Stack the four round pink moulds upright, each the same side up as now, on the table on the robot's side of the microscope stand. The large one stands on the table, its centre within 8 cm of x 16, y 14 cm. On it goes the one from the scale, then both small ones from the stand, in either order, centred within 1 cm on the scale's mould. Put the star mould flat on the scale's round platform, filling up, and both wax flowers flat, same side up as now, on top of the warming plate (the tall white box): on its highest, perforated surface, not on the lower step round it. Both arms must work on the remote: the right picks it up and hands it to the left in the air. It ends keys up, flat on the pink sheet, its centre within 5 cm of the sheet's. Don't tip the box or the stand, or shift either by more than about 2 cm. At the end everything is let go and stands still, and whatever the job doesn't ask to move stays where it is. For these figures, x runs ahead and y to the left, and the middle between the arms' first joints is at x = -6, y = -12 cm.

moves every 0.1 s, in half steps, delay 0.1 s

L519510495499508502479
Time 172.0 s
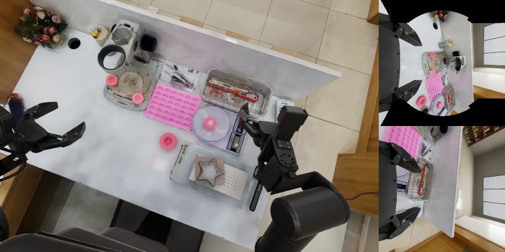C581 R556648289512560579599500485108e544638170 L409649282546560566583497445109e379609157

L541518489498514503479
L572532479497524505482e437468521
L592542473497532505491e420468539
L602550464494538506500
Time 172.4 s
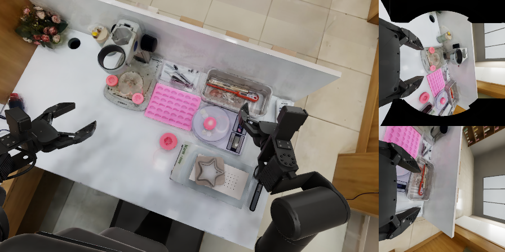C581 R556648289512560579599500485108e544638170 L419653280551562560576500435088e371607161

L602550467494538506500
L606548469494538506500
L604548468496536507500
L603546470496536507500
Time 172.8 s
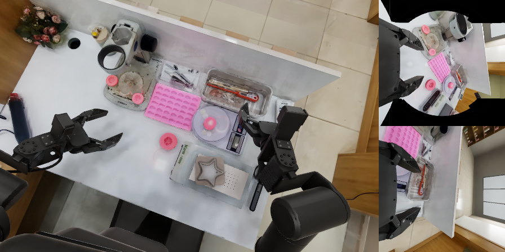C581 R556648289512560579599500485108e544638170 L439663274561567543557501418088e359608176

L606546469496538507500
L604544472497538505500
L604544472497536505500
L598544474498536508500
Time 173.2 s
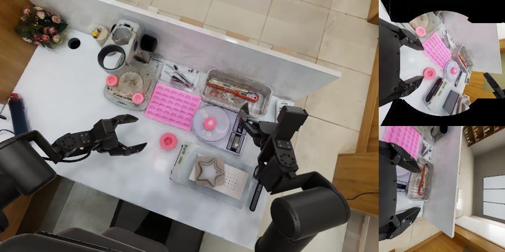C581 R556648289512560579599500485108e544638170 L457672268566570527537501407088e356615196

L597540476498536508500
L575530483500528504500
L555522488499520502500
L528512491499510502500
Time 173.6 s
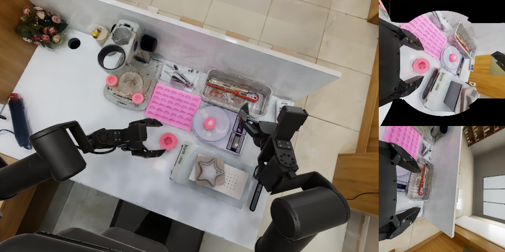C581 R556648289512560579599500485108e544638170 L475680264566574510515500401088e363624216

L510502499
hold
hold
hold
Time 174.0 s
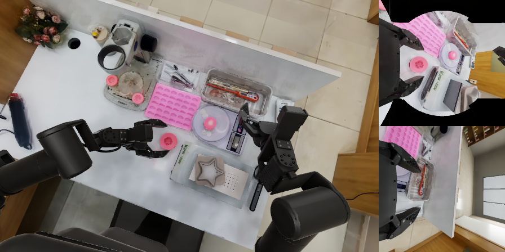C581 R556648289512560579599500485108e544638170 L478682263566575507511500401088e365626219

hold
L506522494
L509542489
L509548489
L507540492
L505522496500500500471
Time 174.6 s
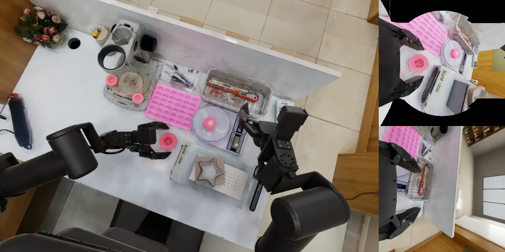C581 R556648289512560579599500485108e544638170 L480688262566575507511500401088e366627218

L503506499500500500471
L502500501500500500476
L500500500500500500490
L501502498500500500493
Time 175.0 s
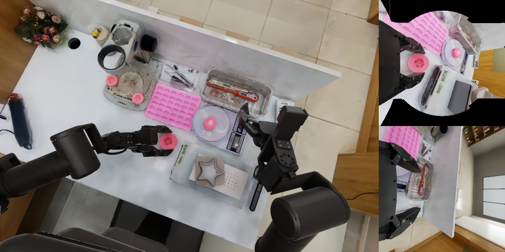C581 R556648289512560579599500485108e544638170 L480690262566575507511500401066e367627218

L500502500500500500493
L500502500498500499493
L501482498
L500462500
L479440500
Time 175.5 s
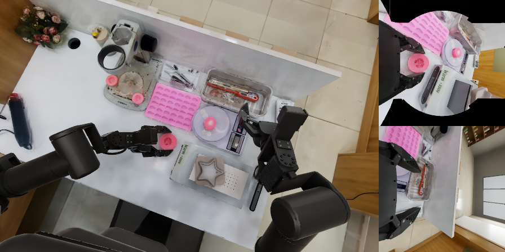C581 R556648289512560579599500485108e544638170 L480688261566575506511499401066e366627218

L456434500
L463462499
L486488501
hold
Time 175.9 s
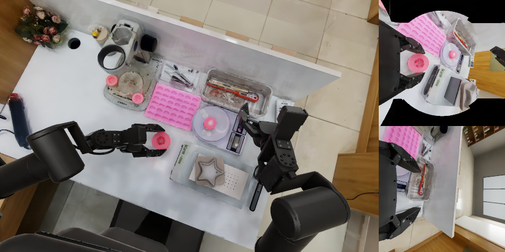C581 R556648289512560579599500485108e544638170 L475679261567574507511499401066e362623217

hold
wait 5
L478502510500496500490
L454504520500490500490
L420512530501486503490
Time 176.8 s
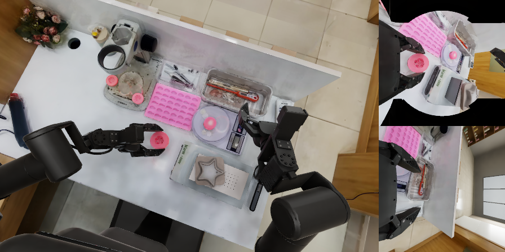C581 R556648289512560579599500485108e544638170 L472679262567574508513499401066e360621215

L402516538501482503490
L387520543501480503490
L385520542499480502490
L385522539498480503490
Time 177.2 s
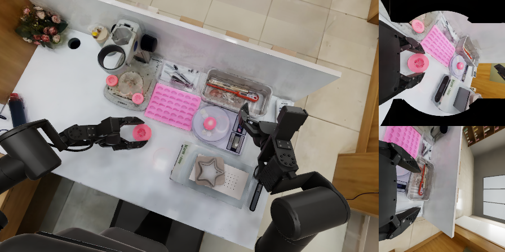C581 R556648289512560579599500485108e544638170 L454680270566574516524500403066e352612206

L386520540499478502490
L416530530499484502490
L440542520499488502490
L472538509
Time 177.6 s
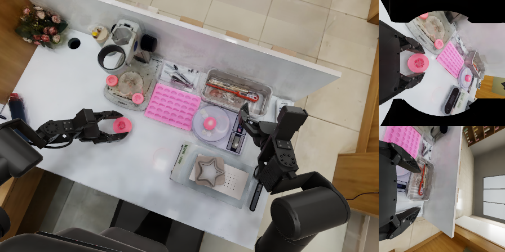C581 R556648289512560579599500485108e544638170 L435685277563574523535500406066e349606198

L487534502
L501518498500500500519
L500506500500500500519
L499500502500500500516
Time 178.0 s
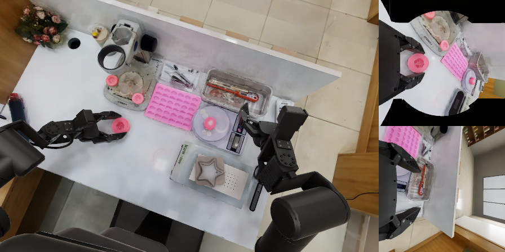C581 R556648289512560579599500485108e544638170 L433690277562574524536500407067e349607197

L500502500500500500507
L499482502
L499464502
L499454502
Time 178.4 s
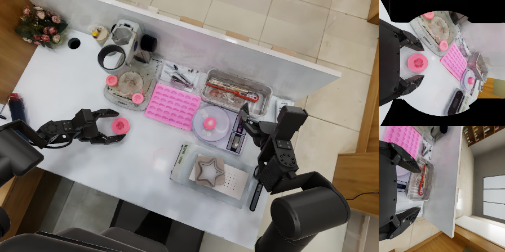C581 R556648289512560579599500485108e544638170 L433687277563574524536500407083e349607197

L498458499
L497476501
L497494501
hold
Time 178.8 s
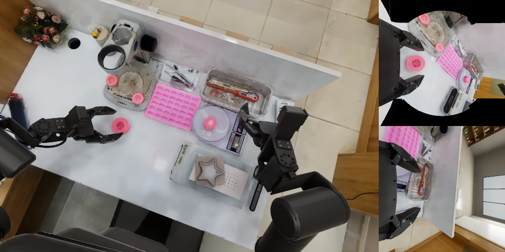C581 R556648289512560579599500485108e544638170 L433680278563574524536500407083e348605196

hold
hold
L523494500499498502484
L551488500499496502484
L592474500501498498487
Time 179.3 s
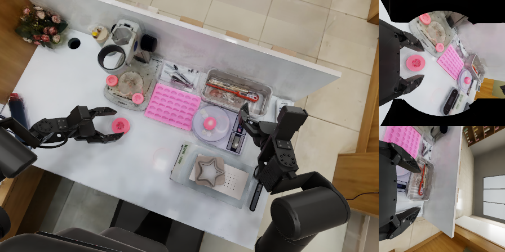C581 R556648289512560579599500485108e544638170 L435680277561575525538500407077e349607197

L613468501501498498494
L626462502501496498500
L628460503
L632460503502498497500
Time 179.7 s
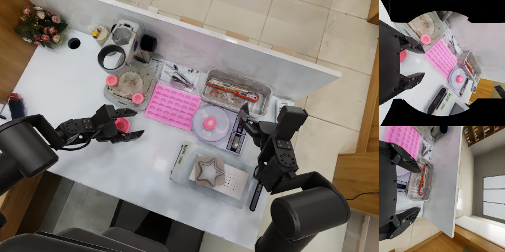C581 R556648289512560579599500485108e544638170 L455676277559577526541499409068e359620207

L631462505502496497500
L632468503502498497500
L632474503501498498500
L629488501500496500500
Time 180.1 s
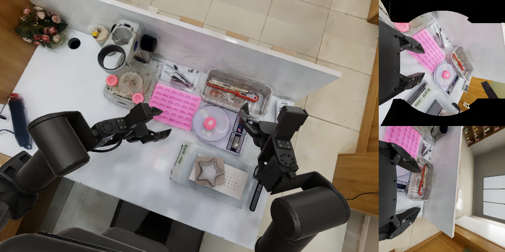C581 R556648289512560579599500485108e544638170 L476671277558576528544500410068e379635218

L628498503
L622508509501494503500e608508558
L624510505
L599512497498498499500
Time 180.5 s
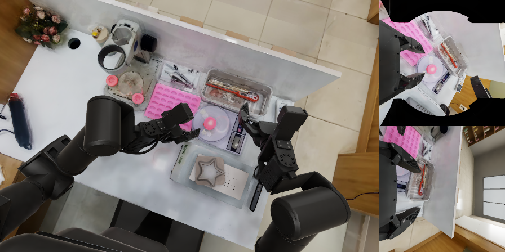C581 R556648289512560579599500485108e544638170 L504671278556576531548500412068e403639231

L575508498
L540504498
L516500500
hold
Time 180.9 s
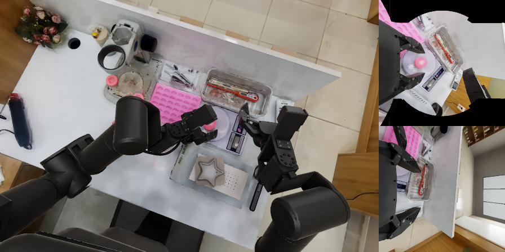C581 R556648289512560579599500485108e544638170 L516673277557577531548499413068e414640232

hold
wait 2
L505520503500508500500
L509542505499516502500
L503548511502512504500
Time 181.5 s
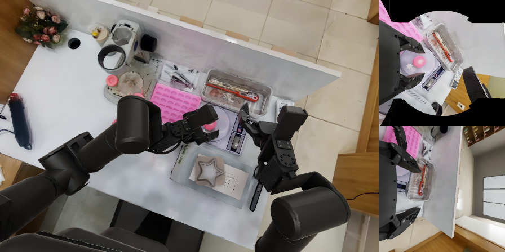C581 R556648289512560579599500485108e544638170 L518675278558576528545498411068e413639235

L504538509503506502500e474482541
L503522499499504502470e484488528
L495510504501500503470
L499500502500500500477
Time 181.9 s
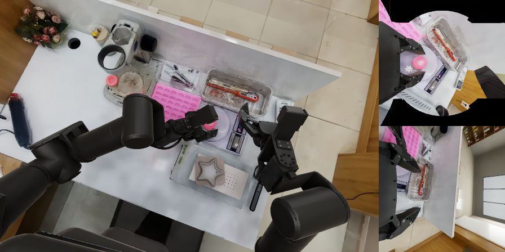C581 R556648289512560579599500485108e544638170 L518682279558577526541500409054e408636242

L501500498500500500491
L501500498500500500493
L501500498500500500493
L501500498500500500493
L501480498
L501460498
L482438492
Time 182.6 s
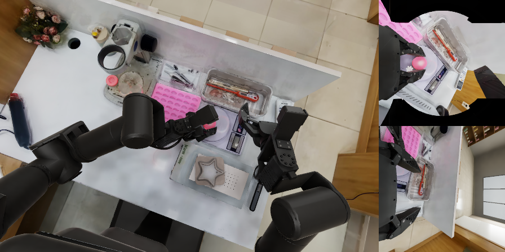C581 R556648289512560579599500485108e544638170 L518680279558577526541500409046e409636242

L461432484e482500499
L471458490e481496505
L487488506
L497498505
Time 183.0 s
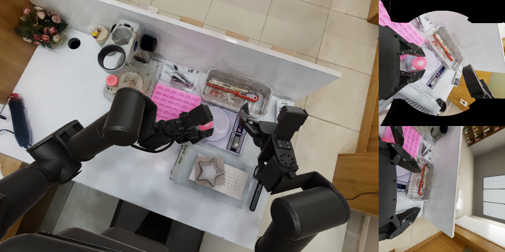C581 R556648289512560579599500485108e544638170 L513670276558577526541500409046e408636241

hold
hold
L471500502500498500490
L443500502500494500490
L410504503500490500490
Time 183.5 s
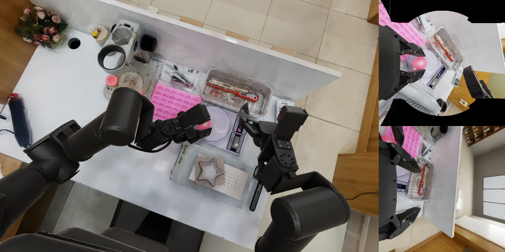C581 R556648289512560579599500485108e544638170 L510670276558577527542500409046e404635241

L392506502500488500490e383480483
L381510502500488500490e366462484
L378512503501488503490
L380512500499488502490
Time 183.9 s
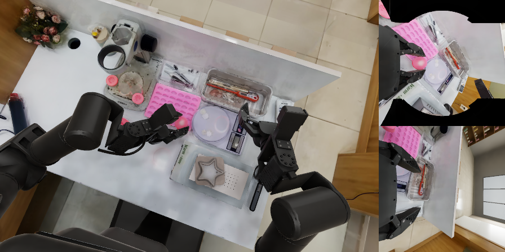C581 R556648289512560579599500485108e544638170 L489671277556577532549500413046e382631236

L383514499500488500490
L380516500502488501490
L380518495499490502490
L378518494498488503490
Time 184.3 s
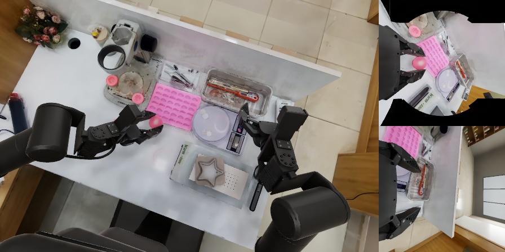C581 R556648289512560579599500485108e544638170 L469673278554576536556500417046e360619228

L377518496498488503490
L380520491498490503490
L378522491498490503490e454398441
L405536489496492502490e476452433
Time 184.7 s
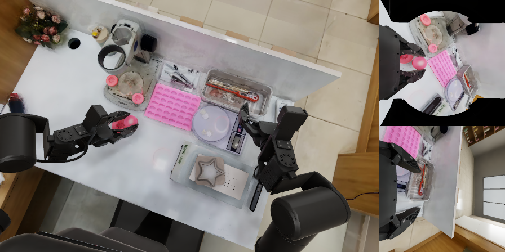C581 R556648289512560579599500485108e544638170 L446675279551576541563500422046e342594222

L425546494498490503490
L461540496
L489530496
L499516497498500499519
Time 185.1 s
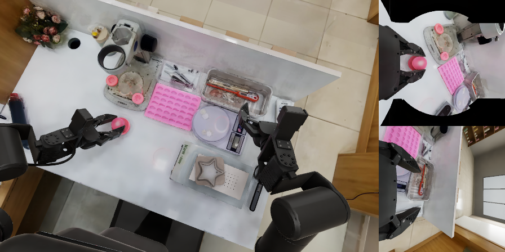C581 R556648289512560579599500485108e544638170 L431682278548577543566500425046e340588212

L500506500500502500519
L502500501500502500516
L500500500500500500507
L501482498
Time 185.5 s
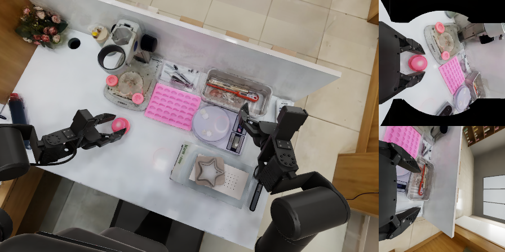C581 R556648289512560579599500485108e544638170 L431684278548577542566500425062e340589213

L501462498
L502452501
L499454502
L500472500
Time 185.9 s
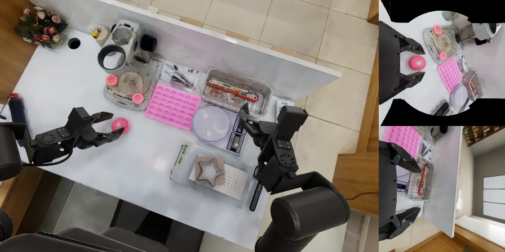C581 R556648289512560579599500485108e544638170 L431677278548577542566500425063e339587210

L500490500
hold
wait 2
L514504524501490498500
L529506549505480496500
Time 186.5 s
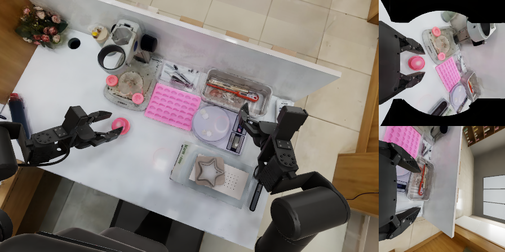C581 R556648289512560579599500485108e544638170 L432675278547577543568500426063e339587210

L548510581508472493500
L558512596508466493500
L554508589508470493500
L554502575507476492500
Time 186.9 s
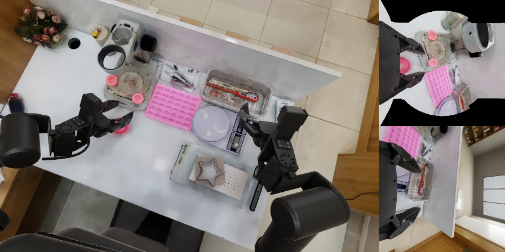C581 R556648289512560579599500485108e544638170 L437677291540574554580501440063e343597220

L530500540503488495500
L513498514
hold
hold
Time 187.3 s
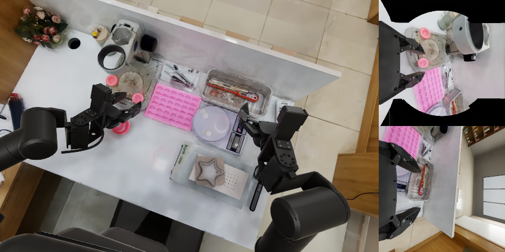C581 R556648289512560579599500485108e544638170 L444677300537571560586499449063e351611221

hold
L506518510
L511534520
L513536521
L512528519
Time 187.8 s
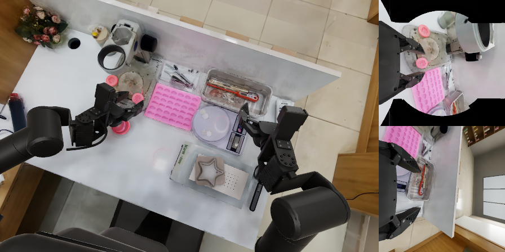C581 R556648289512560579599500485108e544638170 L446682303537571560586499449063e353613222

L507514511500500500471
L502504504500500500471
L500500500502500501477
L500500500502500501491
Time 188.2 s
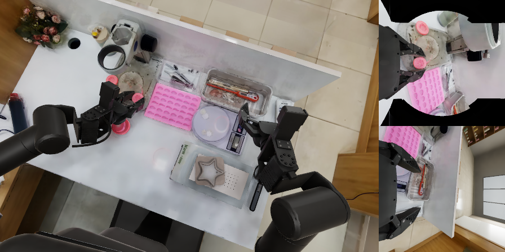C581 R556648289512560579599500485108e544638170 L447684305536571560586499449043e356616223

L501500498500500500493
L501500498500500500493
L500500500500500500493
L500480500
L501460498
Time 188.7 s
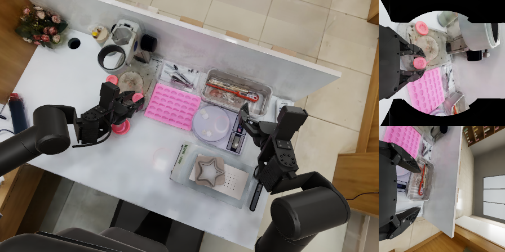C581 R556648289512560579599500485108e544638170 L447684305536571561586500449042e356616222

L487440483
L474436464
L481462473
L493488492e494494490
